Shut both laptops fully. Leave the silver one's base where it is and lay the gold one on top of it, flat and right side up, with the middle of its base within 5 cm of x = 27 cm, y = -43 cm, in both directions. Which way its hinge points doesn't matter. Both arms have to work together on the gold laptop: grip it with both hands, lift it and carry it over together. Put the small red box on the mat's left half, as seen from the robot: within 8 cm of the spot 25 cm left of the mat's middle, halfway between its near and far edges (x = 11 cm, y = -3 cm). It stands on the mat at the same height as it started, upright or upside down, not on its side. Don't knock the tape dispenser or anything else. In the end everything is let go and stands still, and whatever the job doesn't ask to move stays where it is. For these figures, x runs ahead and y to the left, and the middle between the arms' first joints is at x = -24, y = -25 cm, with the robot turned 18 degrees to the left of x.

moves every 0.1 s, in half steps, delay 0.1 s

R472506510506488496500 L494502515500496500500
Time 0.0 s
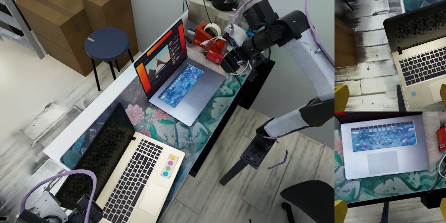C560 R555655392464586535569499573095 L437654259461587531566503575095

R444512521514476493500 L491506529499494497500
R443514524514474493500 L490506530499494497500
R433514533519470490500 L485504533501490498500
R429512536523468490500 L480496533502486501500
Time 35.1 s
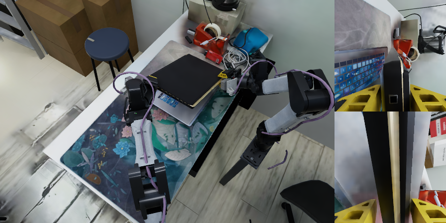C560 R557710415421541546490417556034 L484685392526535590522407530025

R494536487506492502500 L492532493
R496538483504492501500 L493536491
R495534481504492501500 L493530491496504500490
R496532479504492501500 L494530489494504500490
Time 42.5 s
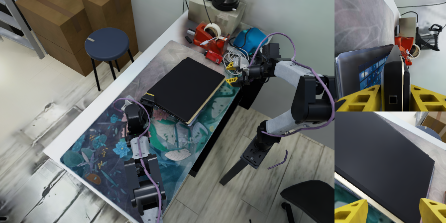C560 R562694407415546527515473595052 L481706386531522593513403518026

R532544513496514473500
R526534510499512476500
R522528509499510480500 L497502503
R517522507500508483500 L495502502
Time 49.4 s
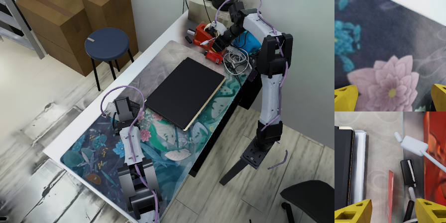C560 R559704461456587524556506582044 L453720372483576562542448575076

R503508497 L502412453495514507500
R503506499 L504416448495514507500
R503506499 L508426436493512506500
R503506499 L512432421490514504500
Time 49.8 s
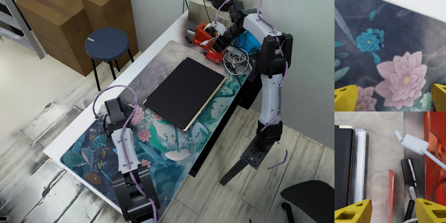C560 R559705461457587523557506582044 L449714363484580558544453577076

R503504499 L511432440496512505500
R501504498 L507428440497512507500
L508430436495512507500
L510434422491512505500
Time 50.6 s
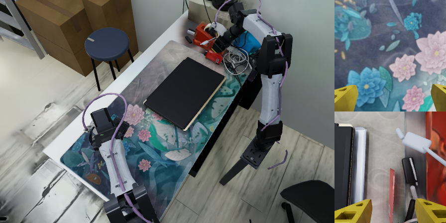C560 R559706460457587523557507582044 L446707339487589544549467581076

L512444434495512507500
L510444433493512506500
L511446429493512506500
L509446418489512506500
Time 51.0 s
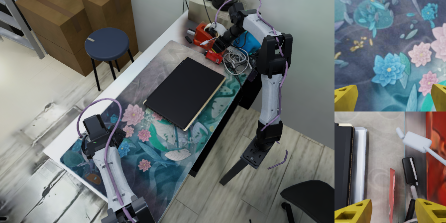C560 R559706460457587523557507582044 L444703328488592538551472581076

L511450429491512505500
L509448430493512506500
L511452425491512507500
L510454411487512506500
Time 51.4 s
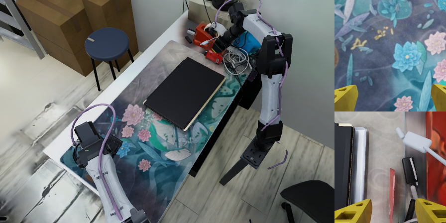C560 R559706460457587523557507582044 L443699316489594532553478582076

L511454429491512507500
L509454428491512507500
L512458423489514506500
L509458409484512507500
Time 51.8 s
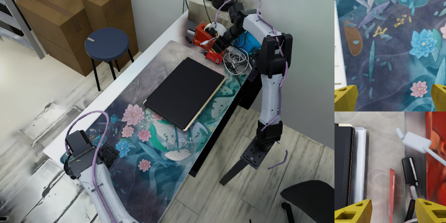C560 R559706461457587523557507582044 L442696306490596527555482582076

L506460425488510508500
L509460424488512508500
L510462420486514507500
L508462410484512507500
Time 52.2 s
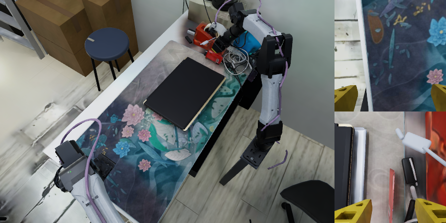C560 R559706461457587523557507582044 L439692294490597520558489581076

L507462423486510507500
L510464433488512508500
L512468442489512506500
L513470447491512507500
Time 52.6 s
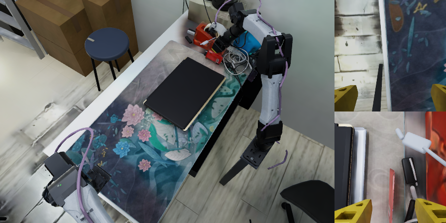C560 R559706461457587523557507582044 L438689283491599513559495580076

L512470453493510508500
L511470461495510507500
L513472468495508507500
L511474472497508507500
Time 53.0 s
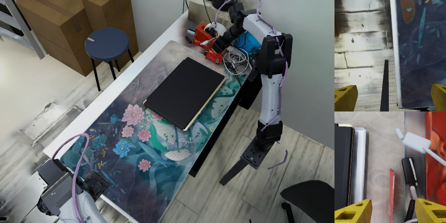C560 R559706461457587523557507582044 L437688277491599509561498579076

L512474477499508508500
L512472477499506508500
L512472477499506508500
L512476481499506508500
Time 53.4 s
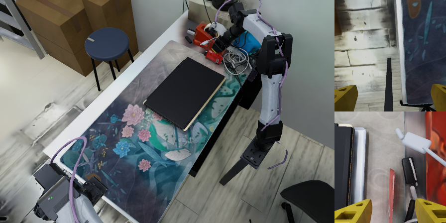C560 R559706461457587523557507582044 L437687274491599507562500579076

L512476487499506508500
L512478492501504509500
L513478494501504507500
L512478496503504508500
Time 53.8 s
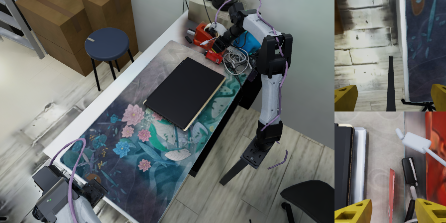C560 R559706461457587523557507582044 L437687273491599506562501578076

L512478496503504508500
L512480496501504507500
L509490499
L504500500
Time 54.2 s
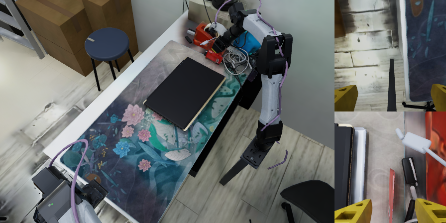C560 R559706461457587523557507582044 L438683272487599508562502578076

L503506503
L503504503
L501504503
hold
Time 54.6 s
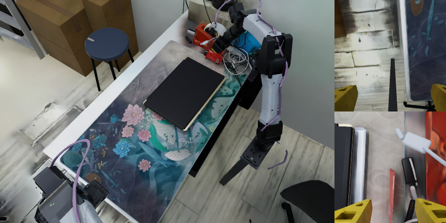C560 R559706461457587523557507582044 L438684272487599507563502578076

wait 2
R501522498501506503500
R501540496504510506500
R502546494506512507500
R501520509514512508500
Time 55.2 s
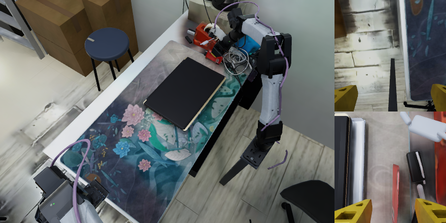C560 R559716456457588519559512580044 L438684272487599507563502578076

R497490525520508508500
R494476530521506506500
R494476526517504505500
R497482518514502503500
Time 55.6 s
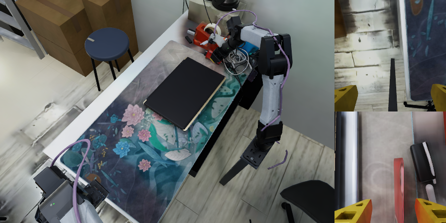C560 R559720458456586524561509579044 L438684272487599507563502578076

R497488512509502504500
R498490510507502503500
R498492510507502503500
R499490508506500500500
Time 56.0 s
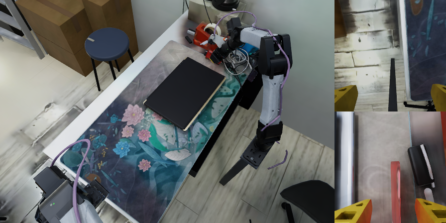C560 R559721458455586525561508579044 L438684272488599507563502578076

R500488506
R499486508
R499486508
R499486508
R500486506
R501486507
R501488507
R500488506
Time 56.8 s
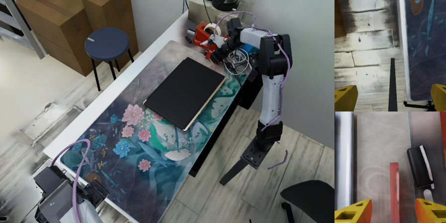C560 R559722459455585526561508579044 L438684272488599507563502577076

R500488506
R500488504
R500490504
R500492504
R501496503
hold
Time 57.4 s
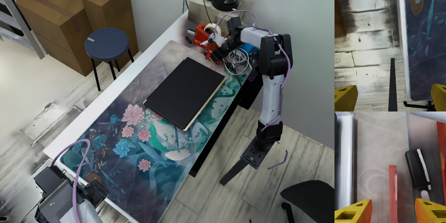C560 R558720459455585527561507579044 L438684272488599507563502577076

hold
hold
R501502498500502500460
R501502498500502500460
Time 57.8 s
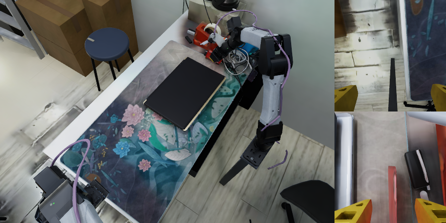C560 R558720460455585528561507579022 L438684272488599507563502577076

R501502498500500500479
R501504496498500499495
R501506496
R501506496
R501506496
R500506496
R500506496
R500506496
R501504496
R501504498
R501504498
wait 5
R496462494
R492420488
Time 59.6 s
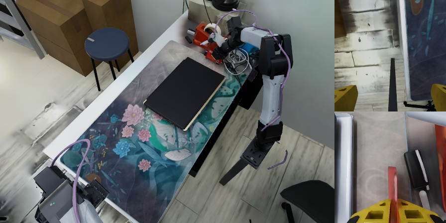C560 R559720459455585528561506579005 L438684272488599507563502577076

R478394470500496500496
R463374459504494501496
R446394442506492502496
R437426432503492503496
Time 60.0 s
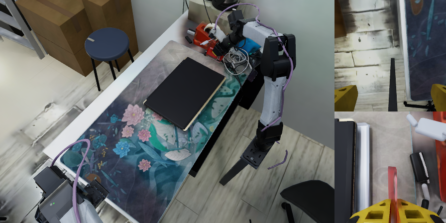C560 R555705454455585527559506580005 L438684272488599507563502577076

R440458429499494502496
R464484449
R465494454498500499496
R460492449500500500496
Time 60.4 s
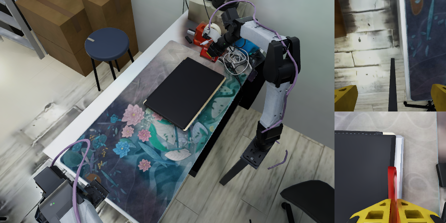C560 R546701444453585524555507583005 L438684272488599507563502577076

R450488437502498501496
R451478457507498503496
R450478463509498504496
R451484461509500504496
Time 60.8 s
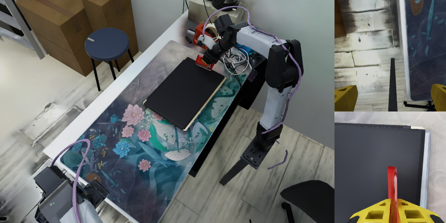C560 R539700432454586520552508585005 L438684272488599507563502577076

R447490451507500503496
R453488462507500503496
R448482462509498506496
R448484462509500506496
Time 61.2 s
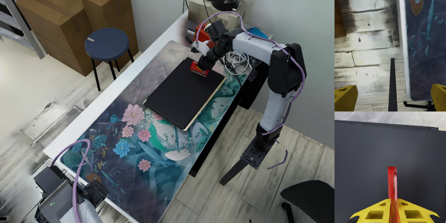C560 R532701423454587519550508586005 L438684272488599507563502577076

R445486450507500505496
R451486461507500505496
R450484463507500505496
R449486460507502505496
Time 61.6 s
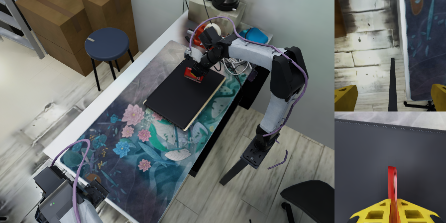C560 R525701413453587517547508588005 L438684272488599507563502577076

R442488451507500505496
R450488458507500505496
R449486460508500507496
R449486460508502507496
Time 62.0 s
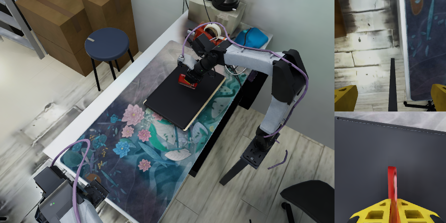C560 R518701405453587516545507589005 L438684272488599507563502577076

R442486451508502507496
R448484462506502507496
R448484462506502507496
R447486461506502507496
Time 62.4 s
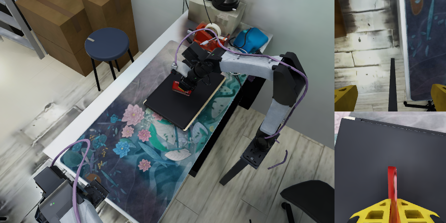C560 R510702394453587515542507590005 L438684272488599507563502577076

R439486452508502507496
R445486461508500507496
R443486460506502507496
R442488462506502507496
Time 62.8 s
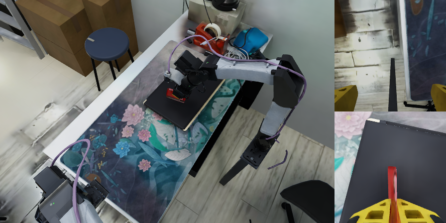C560 R504701384453587514539507592005 L438684272488599507563502577076

R432488455505502509496
R436490466505502509496
R432492464503502508496
R431494462503502508496
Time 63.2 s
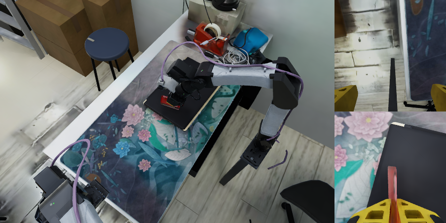C560 R498701376452587513537506593004 L438684272488599507563502577076

R424494452504502506496
R437496459504502506496
R437500459504502506496
R438506460504504506496
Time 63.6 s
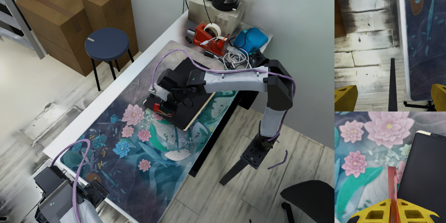C560 R490701366452587512534506594004 L438684272488599507563502577076

R429508452504502506496
R438506462504502506496
R435506459503502508496
R433508458503502508496
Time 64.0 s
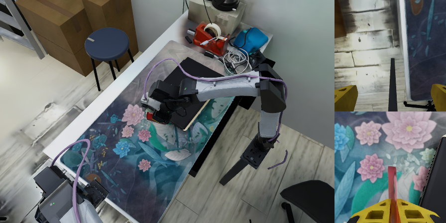C560 R482704357452587511532505594004 L438684272488599507563502577076

R423510450503502508496
R434510456503502508496
R436512455503502508496
R436512455503502508496
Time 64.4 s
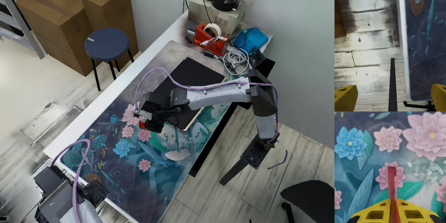C560 R475706349452587511531505595004 L438684272488599507563502577076

R426512449503502508496
R436512455503502508496
R441518453502502505496
R443522454503502503496
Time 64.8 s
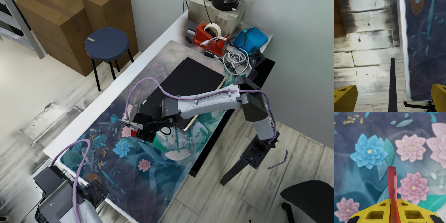C560 R467709339450586510528506596004 L438684272488599507563502577076

R435522452
R451520461
R464528471504502501496
R471530482
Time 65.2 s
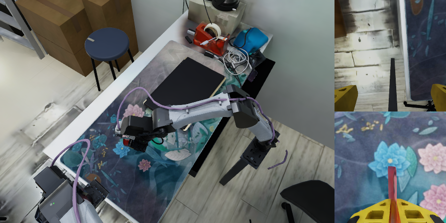C560 R460712331450586509527506596004 L438684272488599507563502577076

R467532485
R469528485
R475526488
R477522493502502505496
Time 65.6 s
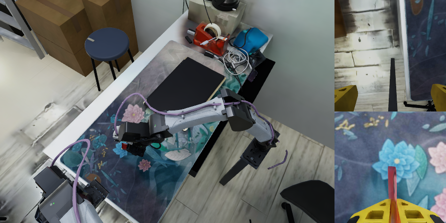C560 R458716329451587509527505596004 L438684272488599507563502577076

R475522497501502507496
R475522498501502507496
R475528497502502505496
R480534496
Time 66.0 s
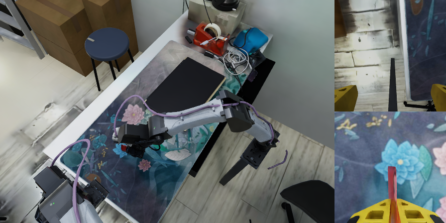C560 R457717329450586509527505596004 L438684272488599507563502577076

R482532497
R482524497502502505496
R482518497502502505496
R484518496502502505496
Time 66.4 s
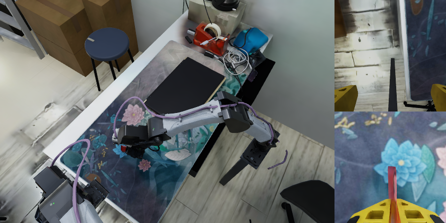C560 R457719329450586509527505596004 L438684272488599507563502577076

R486520497
R488520497
R490520498
R495514502
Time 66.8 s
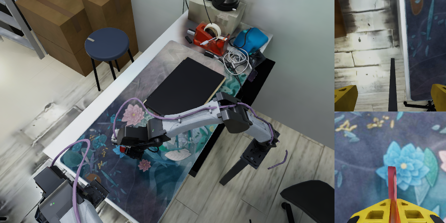C560 R455720328448585510527505596004 L438684272488599507563502577076

R499510504
R501510503
R501510503
R501510503
R501510503
R501510503
R501510503
R501510503
R501508503
R501508503
R501508503501502498540
R501508503501502498540
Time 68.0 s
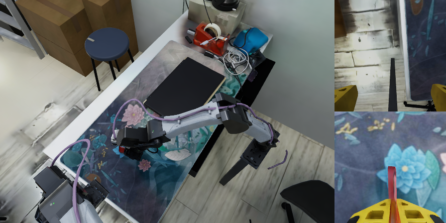C560 R454720328448585511528505596017 L438684272488599507563502577076

R504504501501500498540
R501476498499500504518
R497460497498500506510
R497462497498500506500
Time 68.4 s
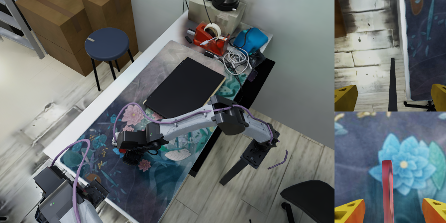C560 R455726328451587512528503596059 L438684272488599507563502577076

R496462499498500506500
R496462499500498506500
R494466498500498506500
R497474497
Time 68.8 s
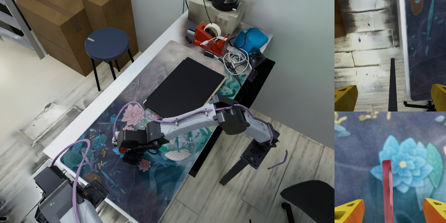C560 R455722328450586511529504596059 L438684272488599507563502577076

R501488498
R515476495
R526458493
R546426488
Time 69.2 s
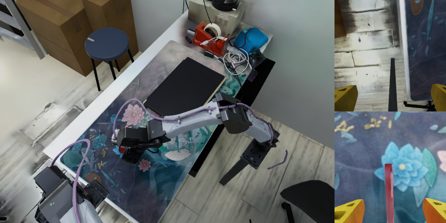C560 R456718329449585511528504596059 L438684272488599507563502577076

R560406485
R571402483
R576406483500500494500
R558456491502502490500
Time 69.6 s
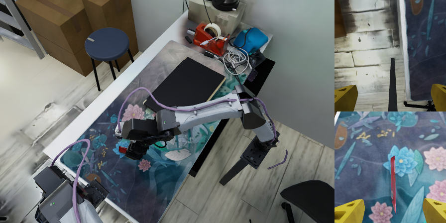C560 R464696326444582510527507596059 L438684272488599507563502577076

R538500496503502486500
R519534501503502486500
R510542502503502486500
R504538500502500490500
